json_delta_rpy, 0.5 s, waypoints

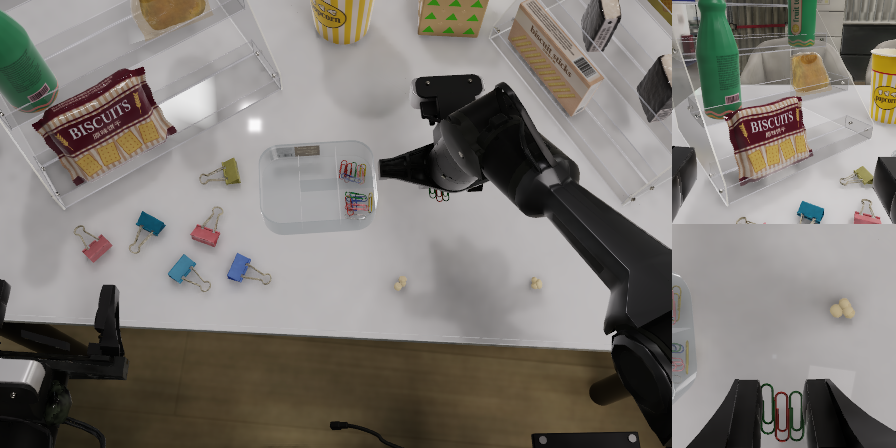R 365 -106 87, 23 5 -97, 10 -99 -3, 19. L 180 289 178, 100 -1 -3, -1 -100 -6, 90. Camera 7 6 850, 36 1 -93, 4 -100 0

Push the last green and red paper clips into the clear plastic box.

{"right": {"position": {"x": 29.0, "y": 64.9, "z": 9.4}, "rotation": {"roll": -0.3, "pitch": -1.3, "yaw": 1.5}, "grip": 0.19}, "left": {"position": {"x": 0.0, "y": -0.1, "z": 0.0}, "rotation": {"roll": -0.1, "pitch": 0.0, "yaw": 0.0}}}
